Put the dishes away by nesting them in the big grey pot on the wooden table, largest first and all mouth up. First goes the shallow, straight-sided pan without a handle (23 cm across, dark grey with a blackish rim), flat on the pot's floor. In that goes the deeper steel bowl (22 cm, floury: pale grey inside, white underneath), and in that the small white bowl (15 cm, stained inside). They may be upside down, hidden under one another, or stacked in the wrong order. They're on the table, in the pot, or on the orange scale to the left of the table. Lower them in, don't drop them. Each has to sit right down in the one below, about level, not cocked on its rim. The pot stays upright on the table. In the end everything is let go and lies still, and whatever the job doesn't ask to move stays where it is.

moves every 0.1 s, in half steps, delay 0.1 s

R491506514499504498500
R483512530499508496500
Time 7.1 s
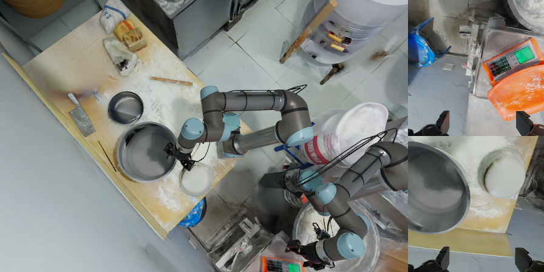C579 R465782270470588464578501438087 L595780170467587462577502437088

R457530569498520491494
R437546606498530487494
R416562639497538482490
R402570661495544479490
R395578674493548478490
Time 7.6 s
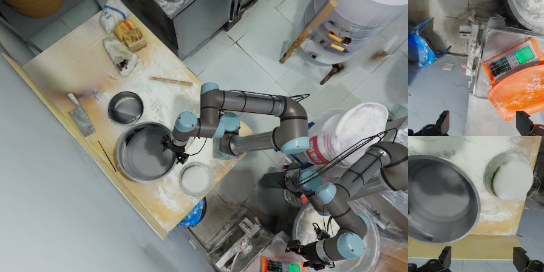C579 R458786281470589466571497429082 L595780170467587462577502437088

R391580682493550478492
R390582685495552476491
R389582686495552476492
R387582687495552476490
R387582687495552476492
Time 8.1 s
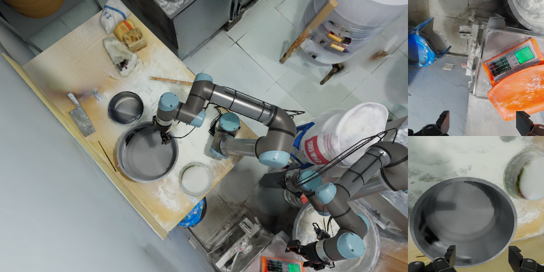C579 R441798308473592471549488414072 L595780170467587462577502437088

R388582689495552476489
R387580690495552476491
R387580690495552476490
R385580688495552476491
R385582688495552476490
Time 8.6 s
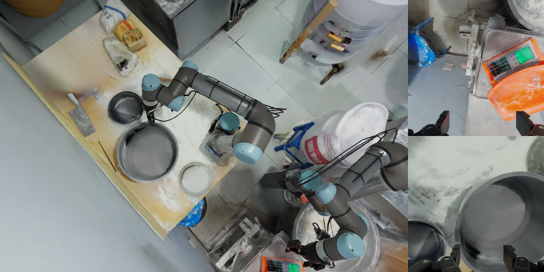C579 R424811336478594475522480405060 L595780170467587462577502437088

R385582688495552476492
R385582688495552476490
R385582688495552476492
R385582688496552478490
R385582688496552478492
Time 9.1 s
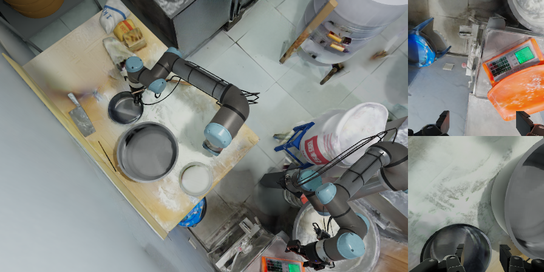C579 R407823363483596478493477403050 L595780170467587462577502437088

R389586681496550478490
R394590673495548479492
R411606642497540482494
R426620616497534485495
R450638577497522490500
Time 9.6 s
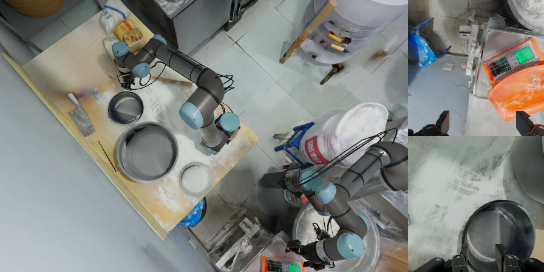C579 R391836389489597479467477409039 L595780170467587462577502437088

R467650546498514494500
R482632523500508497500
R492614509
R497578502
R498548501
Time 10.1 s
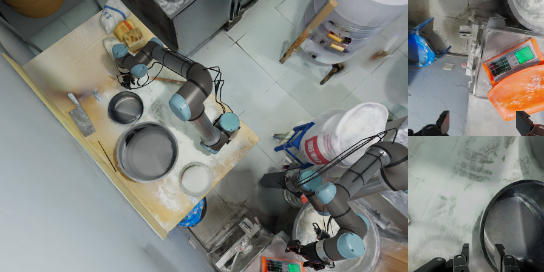C579 R386855397490597480459477412038 L595780170467587462577502437088

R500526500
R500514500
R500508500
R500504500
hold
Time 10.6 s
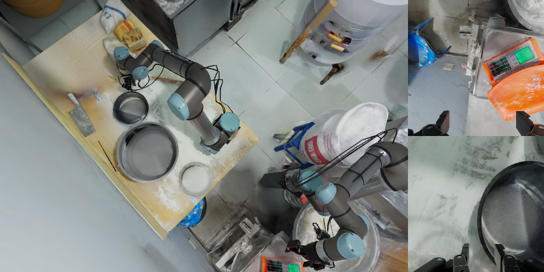C579 R386860397490597480459478412038 L595780170467587462577502437088

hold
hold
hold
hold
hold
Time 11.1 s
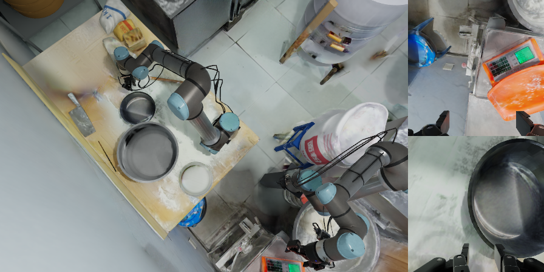C579 R386860397490597480459478412038 L595780170467587462577502437088

R512502496
R525504494
R558508487
R587510483
R605518477
R613524474
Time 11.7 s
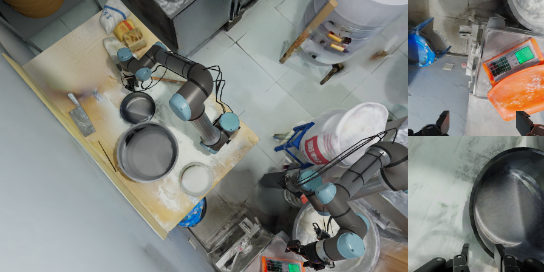C579 R391861395491597480459478412038 L595780170467587462577502437088

R588538475
R562550477
R535562480
R515568484
R504572485
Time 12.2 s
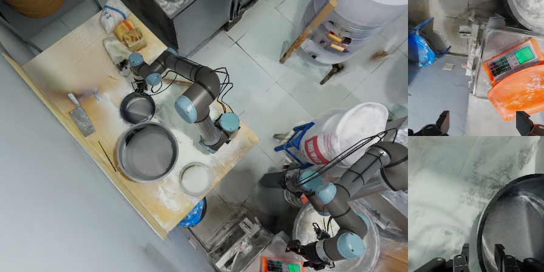C579 R403867391491597480459478412038 L595780170467587462577502437088

R498576484
R496560488500500500462
R496546491500500500462
R498528494500500500462
R499516496
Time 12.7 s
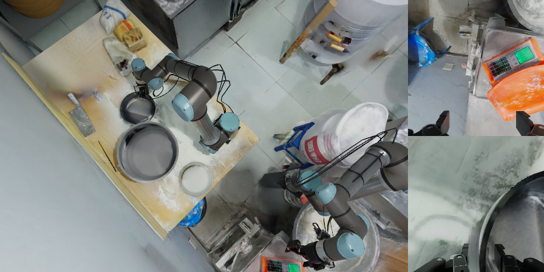C579 R403877390490598480459478412032 L595780170467587462577502437088

R499508498500500500473
R499504498500500500487
R500492500500500500489
R500482500499500498489
R499446506499500498489
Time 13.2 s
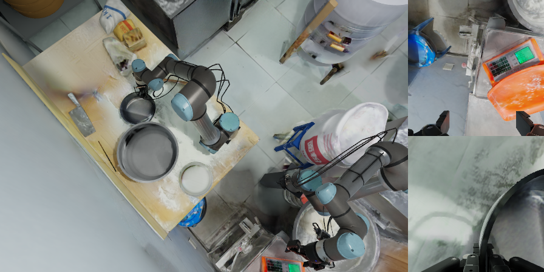C579 R403878389490598480459478412011 L595780170467587462577502437088

R497412510
R493364515
R495328516
R493302518
R495284516
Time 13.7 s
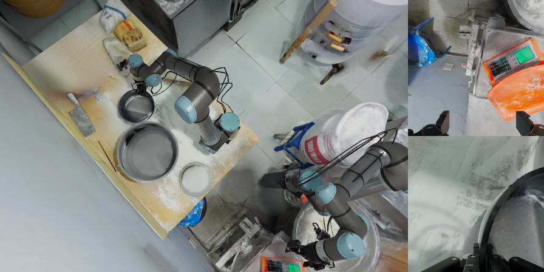C579 R403865390492597479459478412010 L595780170467587462577502437088

R498288504
R503296490
R512326459
R519354431
R530396389
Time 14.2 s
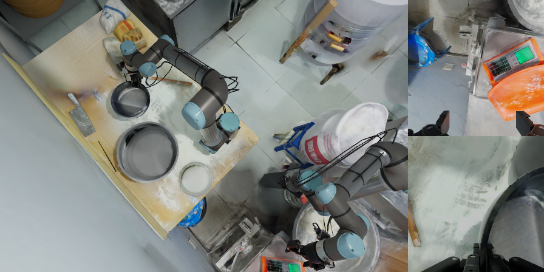C579 R403836390492597479459478412010 L595780170467587462577502437088

R538428356
R546458327
R554482307
R557494294503500500490
R560502287
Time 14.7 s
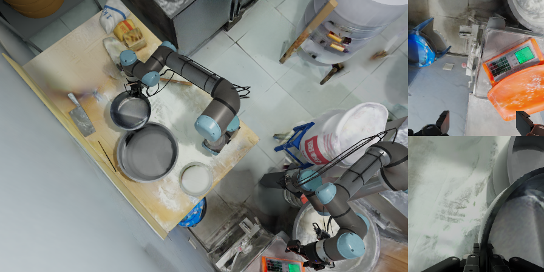C579 R408826368492598480459478412010 L595780170467587462577502437088

R560504285
R562506283
R561510289
R559516293
R553532315
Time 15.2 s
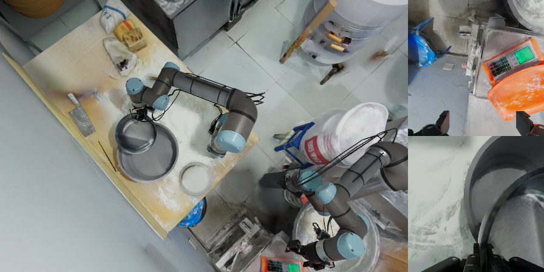C579 R417827336492598481459479411010 L595780170467587462577502437088

R547546334
R536548374
R527542405
R516530441
R510516466
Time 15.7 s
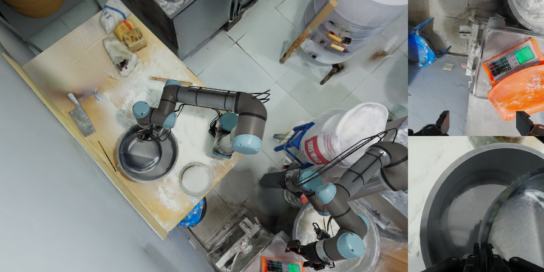C579 R424833313492598481459479411010 L595780170467587462577502437088

R504508482
R501502492
R500498497
hold
hold
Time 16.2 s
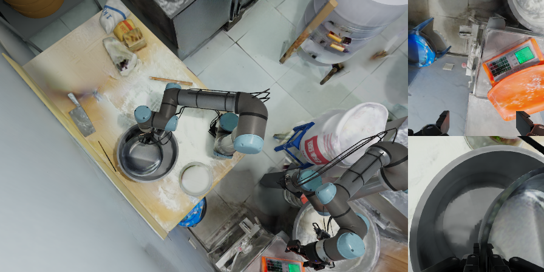C579 R425835310492598481459479411010 L595780170467587462577502437088

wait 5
R500512500
R500526500
R497562500
R496594498497500500490
R494624499494500499490
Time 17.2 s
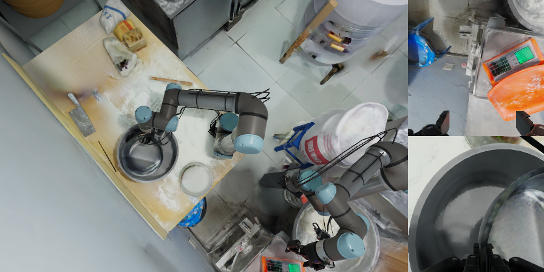C579 R424837310491598481459479411010 L595780170467587462577502437088

R494646499493498500490
R496654498493498500490
R496656498493498500490
R498642497
R499626498
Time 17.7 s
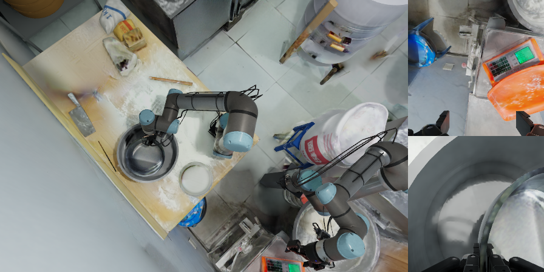C579 R423858310491597478459476412010 L595780170467587462577502437088

R500602497
R502584499
R502560499497500500515
R502540499499500498515
R502524499499500498515
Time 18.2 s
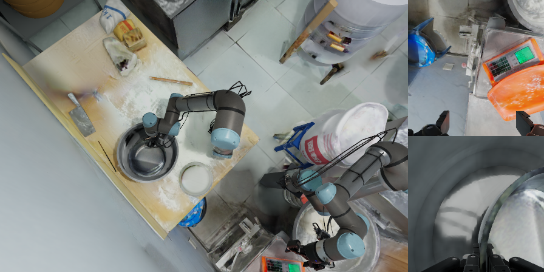C579 R423872309491597476460475412010 L595780170467587462577502437088

R502514499500500500515
R503510500500500500511
R503506500
R503504500
hold
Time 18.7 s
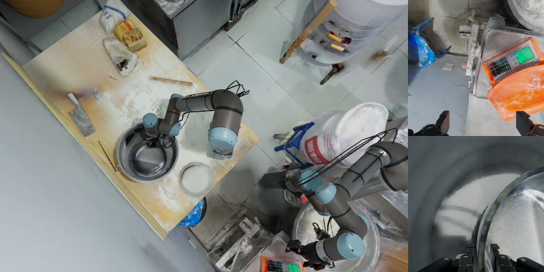C579 R423875309491597476460474412025 L595780170467587462577502437088

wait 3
R498490501
R500480503
R501452504
R499428508
R500398510
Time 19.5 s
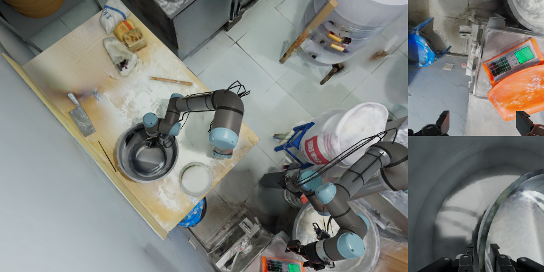C579 R423873310491597476459474412025 L595780170467587462577502437088

R500376510
R502348506500500500507
R502324503500500500507
R522330479504498502516
R541342458508496504516
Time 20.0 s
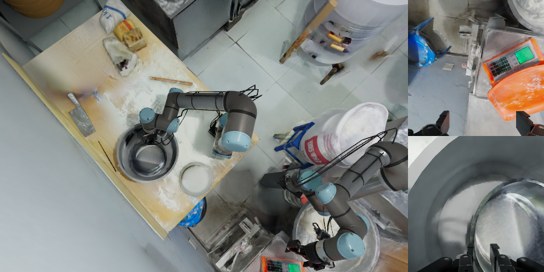C579 R423854311491597476459474412028 L595780170467587462577502437088

R574384418515494507521
R602424385522490509519
R626456360525488511523
R641478344528486511521
R648490337529486513524
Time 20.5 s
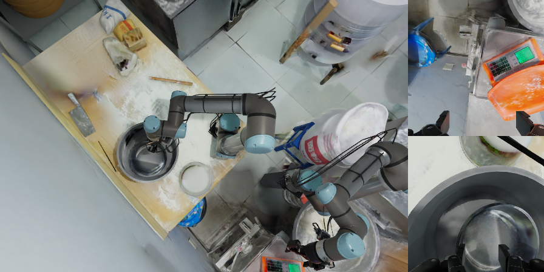C579 R435838298489598484464481409050 L595780170467587462577502437088

R651494334529486513521
R650498335529486513524
R646502338529486513521
R623524360525486511518
R600548382521488512515
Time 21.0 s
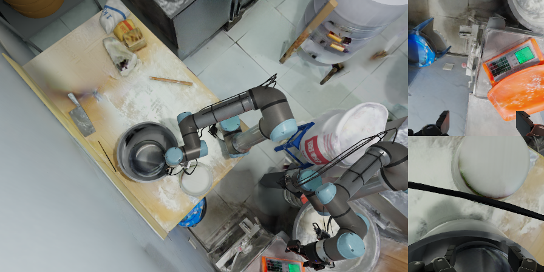C579 R457837273484599498471493404076 L595780170467587462577502437088

R560580419514492509508
R528610450509494506505
R507608475505498504500
R495598489
R495568496
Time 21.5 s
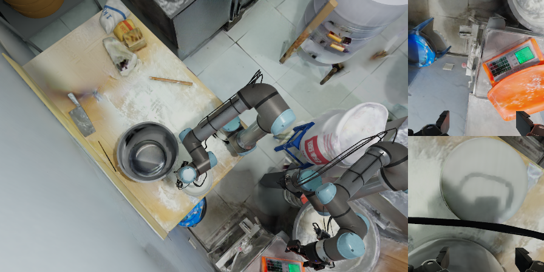C579 R465849261480598505476500403087 L595780170467587462577502437088

R496542498
R497522500
R500512500
R500506500
hold
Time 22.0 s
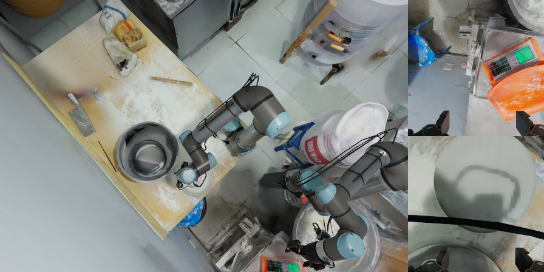C579 R465856261480598505475500403087 L595780170467587462577502437088

hold
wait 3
R498504494500496500500
R496510488500492500500
R490540483500486500500
R485568476500480500500
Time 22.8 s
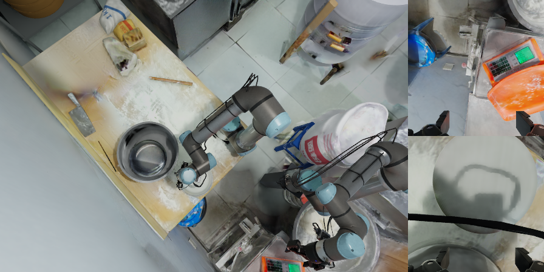C579 R464857261480598505477500403087 L595780170467587462577502437088

R481594481500484500500
R481608487500488500500
R500592490500492500500
R520570493
R541544492
